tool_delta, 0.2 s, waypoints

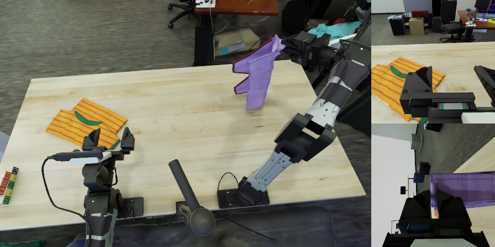R 325 469 563, -60 26 75, 34 94 -6, 12. L -294 685 352, -6 4 100, 100 2 6, 93. Camera 851, -1 87 48, 100 1 0

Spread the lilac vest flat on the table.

R494522528501494499488 L500500500
